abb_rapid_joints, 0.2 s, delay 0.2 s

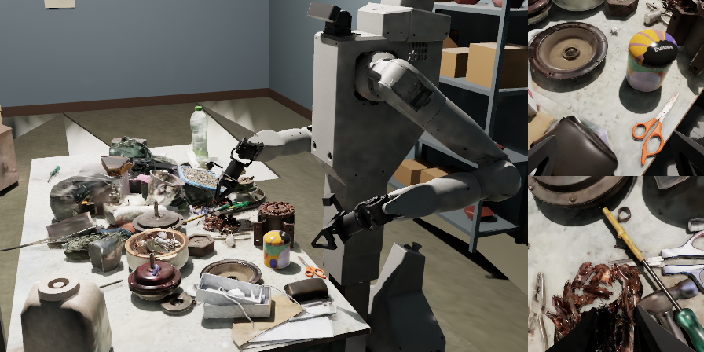R joints 16 -32 12 123 -80 -40 -56, 444 -232 101, 57 6 -82, -21 -95 -22, 31. L joints -49 24 29 -129 7 18 57, 287 321 163, 55 -61 -57, -74 -67 0, 89. Camera 967 1698 912, -32 -88 -34, -94 34 0
T_ROB_R: MoveAbsJ [15.7,-32.5,12.5,123.0,-80.5,-40.2,-55.8], vmax, fine, tool0;
T_ROB_R: g_MoveTo 30.7;
T_ROB_L: MoveAbsJ [-48.7,24.0,28.9,-128.6,7.2,18.1,57.4], vmax, fine, tool0;
T_ROB_L: g_MoveTo 88.9;

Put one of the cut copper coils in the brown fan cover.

T_ROB_R: MoveAbsJ [14.9,-33.0,12.4,124.3,-82.6,-40.2,-57.1], vmax, fine, tool0;
T_ROB_R: g_MoveTo 21.5;
